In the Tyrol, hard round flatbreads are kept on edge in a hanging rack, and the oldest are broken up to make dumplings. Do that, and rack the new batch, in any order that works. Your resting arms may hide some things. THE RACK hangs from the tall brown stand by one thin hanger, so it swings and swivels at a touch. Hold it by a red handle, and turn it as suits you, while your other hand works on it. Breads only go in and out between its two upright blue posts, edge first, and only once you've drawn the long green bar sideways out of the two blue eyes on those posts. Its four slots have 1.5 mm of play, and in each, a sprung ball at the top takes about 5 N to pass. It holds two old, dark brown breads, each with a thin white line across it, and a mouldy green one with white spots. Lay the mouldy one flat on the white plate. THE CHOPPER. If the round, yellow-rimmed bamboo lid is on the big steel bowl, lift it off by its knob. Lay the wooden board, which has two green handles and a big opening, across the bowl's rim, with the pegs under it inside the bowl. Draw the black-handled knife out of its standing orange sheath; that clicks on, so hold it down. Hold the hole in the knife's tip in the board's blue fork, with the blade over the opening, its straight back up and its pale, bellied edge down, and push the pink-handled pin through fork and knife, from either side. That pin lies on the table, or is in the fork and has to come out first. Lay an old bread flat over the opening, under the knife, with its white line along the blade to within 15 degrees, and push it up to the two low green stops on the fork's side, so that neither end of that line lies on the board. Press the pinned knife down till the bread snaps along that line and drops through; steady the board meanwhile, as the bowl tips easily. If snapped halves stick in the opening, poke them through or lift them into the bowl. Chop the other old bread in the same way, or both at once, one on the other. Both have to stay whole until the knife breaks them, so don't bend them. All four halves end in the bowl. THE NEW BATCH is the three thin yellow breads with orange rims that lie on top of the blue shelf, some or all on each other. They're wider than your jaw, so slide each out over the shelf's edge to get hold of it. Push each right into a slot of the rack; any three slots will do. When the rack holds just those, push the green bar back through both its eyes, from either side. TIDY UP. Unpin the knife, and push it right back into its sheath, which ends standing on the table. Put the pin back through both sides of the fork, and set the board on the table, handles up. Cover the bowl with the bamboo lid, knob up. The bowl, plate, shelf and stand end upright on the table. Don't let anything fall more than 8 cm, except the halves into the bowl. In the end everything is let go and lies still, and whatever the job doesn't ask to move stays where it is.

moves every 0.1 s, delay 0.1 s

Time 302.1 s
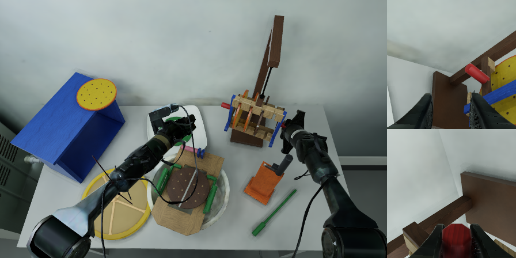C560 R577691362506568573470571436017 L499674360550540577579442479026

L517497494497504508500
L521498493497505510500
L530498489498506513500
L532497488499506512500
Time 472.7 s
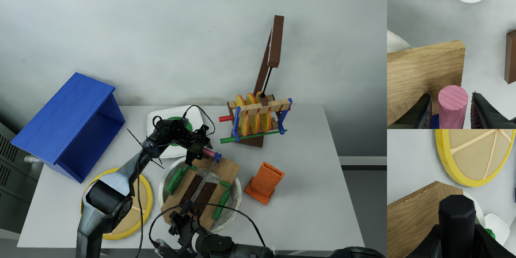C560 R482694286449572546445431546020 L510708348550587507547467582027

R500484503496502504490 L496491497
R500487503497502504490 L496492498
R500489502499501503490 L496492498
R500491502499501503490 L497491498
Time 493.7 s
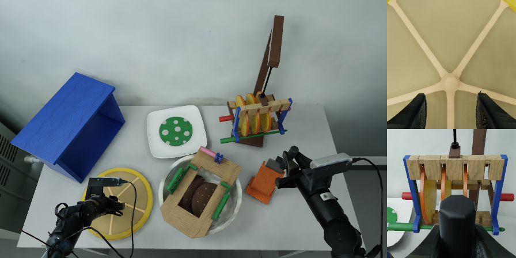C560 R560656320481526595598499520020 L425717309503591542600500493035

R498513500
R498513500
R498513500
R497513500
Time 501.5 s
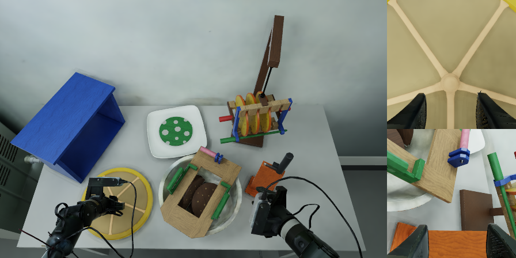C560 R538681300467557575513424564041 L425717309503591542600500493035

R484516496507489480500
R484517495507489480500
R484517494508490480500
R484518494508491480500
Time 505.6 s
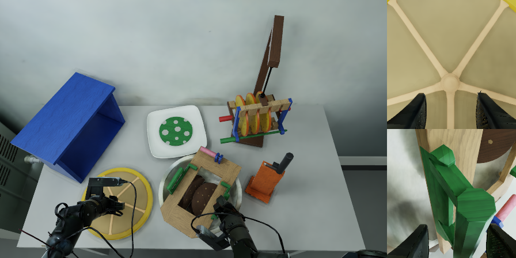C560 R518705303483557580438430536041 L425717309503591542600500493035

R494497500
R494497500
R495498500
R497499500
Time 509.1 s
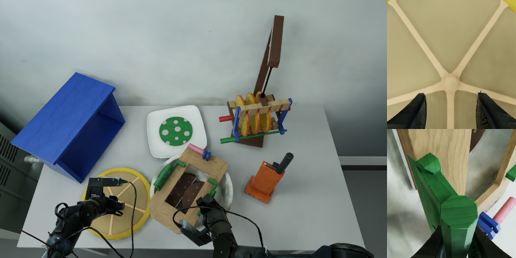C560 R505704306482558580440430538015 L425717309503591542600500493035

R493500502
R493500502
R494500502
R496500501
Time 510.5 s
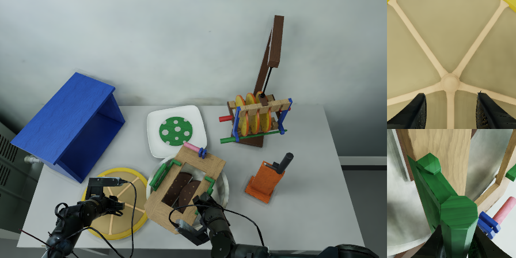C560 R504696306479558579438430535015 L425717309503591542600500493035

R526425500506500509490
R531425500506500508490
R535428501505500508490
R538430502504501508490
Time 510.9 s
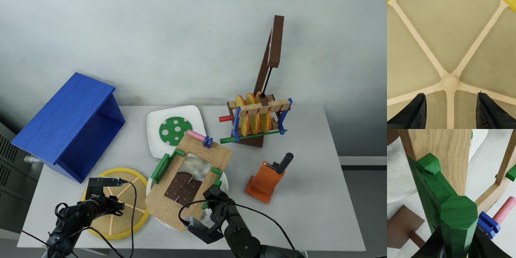C560 R511674305474552581441425529015 L425717309503591542600500493035

R542432503504502508490
R545433502504503508490
R548437502504504508490
R550439501504505509490
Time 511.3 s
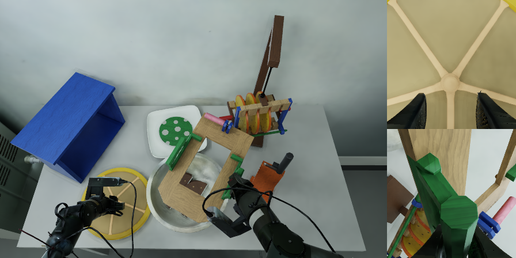C560 R525655306474549583445422529015 L425717309503591542600500493035

R553444500503507509490
R556447499503509509490
R553457498503511508490
R548465497504512507490
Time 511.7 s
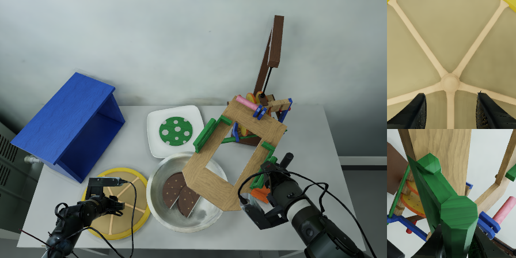C560 R543641306482548586451420534015 L425717309503591542600500493035

R543470497504512507490
R529476497504508506490
R529477499505510506490
R533477500506513506490
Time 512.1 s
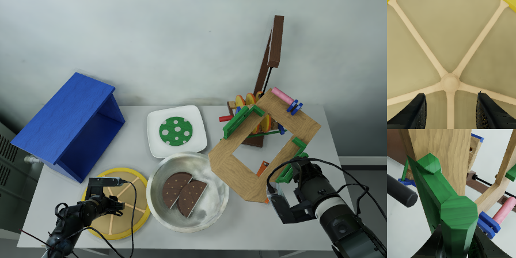C560 R555637306493549587456420541015 L425717309503591542600500493035

R532477501506513506490
R535477503508515505490
R536478505509517504490
R526479505509513504490
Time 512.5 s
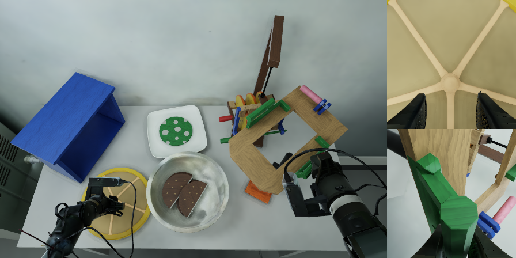C560 R568636306510549587465420549015 L425717309503591542600500493035

R528479508510514503490
R533479511511516502490
R527481511510513502490
R527485513510512501490
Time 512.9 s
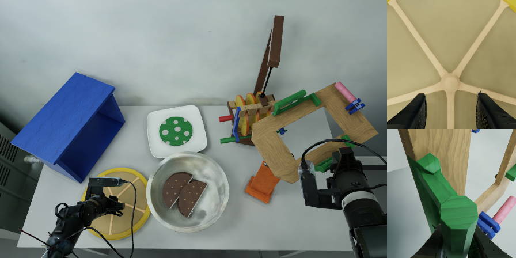C560 R579634308526546585474419552015 L425717309503591542600500493035

R530488516510512500490
R530489516510512500490
R531496518509511499490
R531501519508510498490
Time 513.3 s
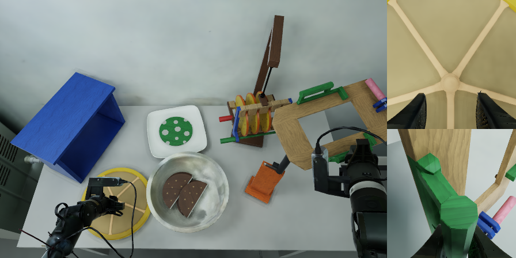C560 R590635312540543581480418554015 L425717309503591542600500493035

R534503520508510498490
R522498516508506499490
R521500516508504498490
R523502516508504496490
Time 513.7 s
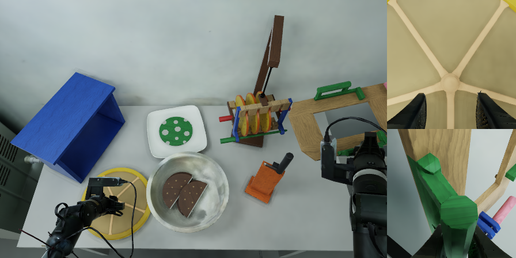C560 R600641317549544575484420558015 L425717309503591542600500493035

R528507518508504495490
R519502515507502497490
R517505515507501497490
R518507516507500496490
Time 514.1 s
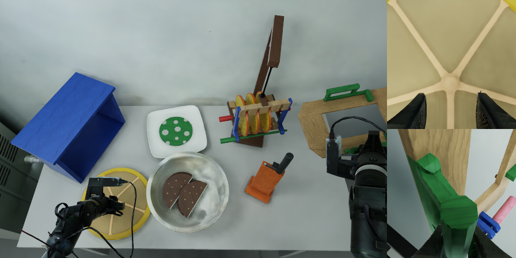C560 R609648321555543572484421560015 L425717309503591542600500493035

R521513518506499495490
R515506515506499496490
R513508515506497497490
R513510516506496496490
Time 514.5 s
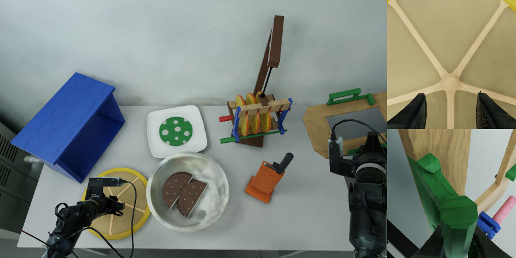C560 R616657324557543570481424562015 L425717309503591542600500493035

R516516518506496496490
R510509515506496497490
R508511515505495498490
R507513516505493498490
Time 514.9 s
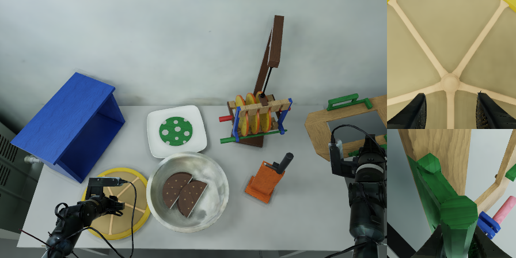C560 R622666327556543570476427564015 L425717309503591542600500493035

R509520519505492497490
R505512515505493498490
R502513516505492498490
R501516517505490498490
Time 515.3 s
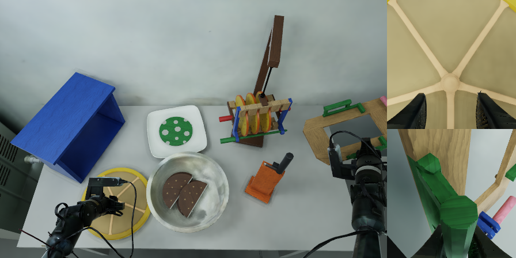C560 R625677331552545572471430565015 L425717309503591542600500493035

R502521519505488497490
R500512515506491499490
R497512515506490501490
R494515517506488502490
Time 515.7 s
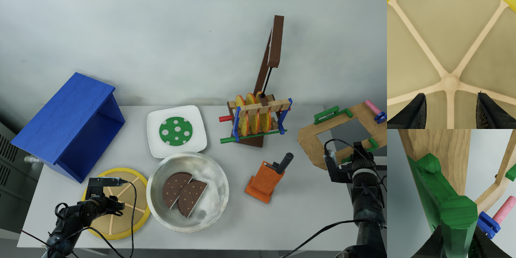C560 R627688334545547576463433564015 L425717309503591542600500493035

R492521519505485502490
R487525519503483504490
R483526518502482506490
R484516515503485506490
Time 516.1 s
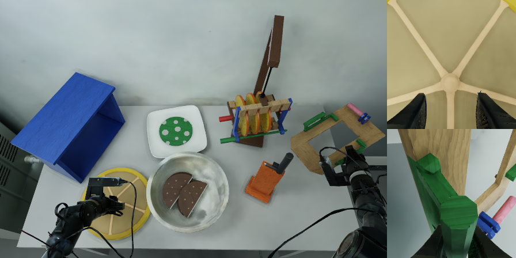C560 R625701338530552580453435560015 L425717309503591542600500493035

R481514516503484507490
R480514517503482508490
R484506515504487508490
R480507515503486509490
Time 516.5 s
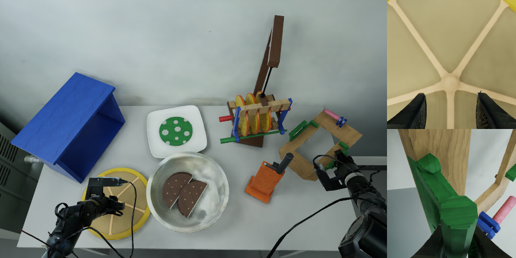C560 R620712341512557581446435554015 L425717309503591542600500493035

R478508515503485510490
R482503513504487509490
R482503511503489509490
R484502510503491508490
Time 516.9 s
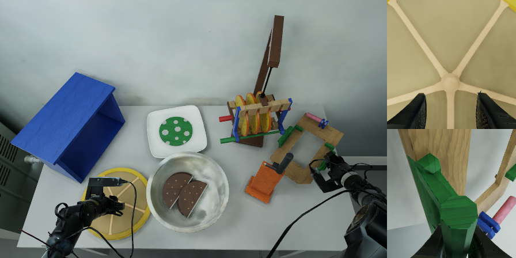C560 R615718343497560580442433547015 L425717309503591542600500493035

R486501509504493508490
R489500508504496507490
R493498507505498505490
R496496507505499504490
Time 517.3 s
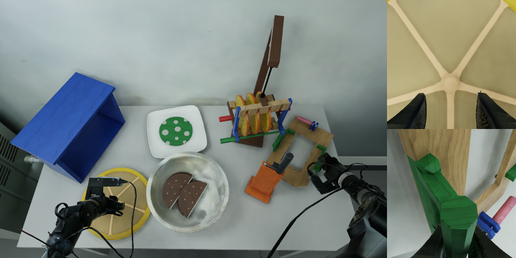C560 R613724344489561579442432545015 L425717309503591542600500493035

R497495508505500503490
R497494507505501504490
R497496506504501503490
R497498506503501502490
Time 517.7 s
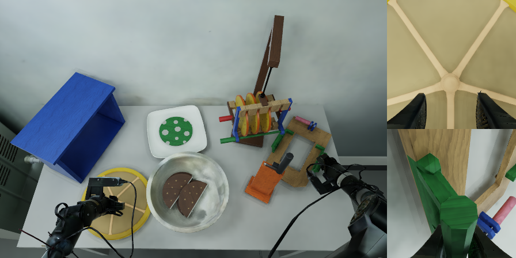C560 R613725345489559580442431543015 L425717309503591542600500493035

R496500505502501501490
R497500504
R498499503
R498499502
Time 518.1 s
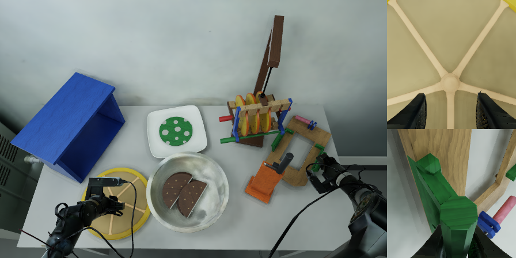C560 R613725346489558581442430542015 L425717309503591542600500493035

R498499501
R498498501
R498498501
R498499501
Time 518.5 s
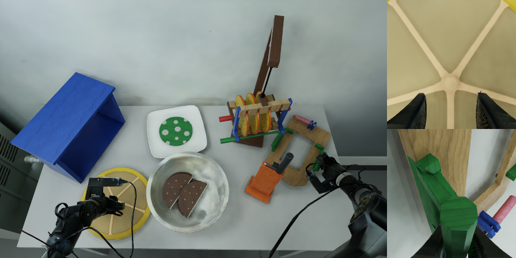C560 R613725346489558581442430542015 L425717309503591542600500493035

R498498501
R498498500
R498499500
hold
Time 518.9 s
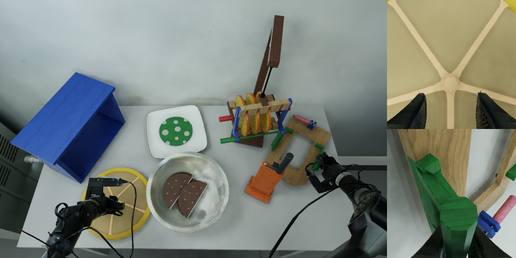C560 R612725346490558581442430542015 L425717309503591542600500493035

hold
hold
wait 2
R499499500500500500528 L499509504
R499499500500500500528 L499517509
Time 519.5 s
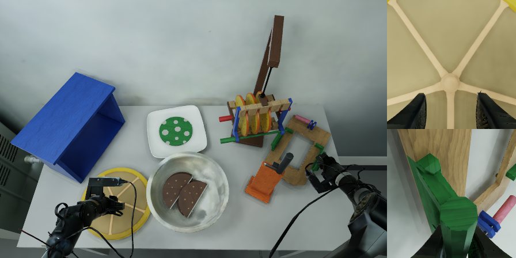C560 R612725346490558581442430543020 L425718309503591542600500493035

R500499500500500500521 L499515508
R502496493 L499513507
R503494487500500502500 L499510506
R504493485 L500510505
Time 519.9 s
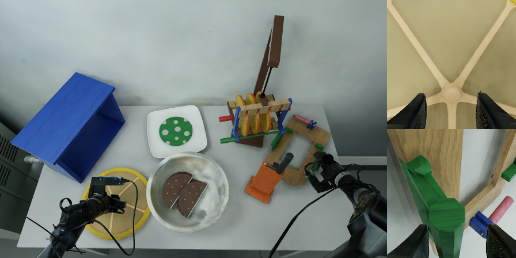C560 R612723345489557582443429542041 L425722311503591542600500493035

R504494486 L500509503
R503496488 L500507502
R503497489500500501500 L500506502
R503497489 L500505502
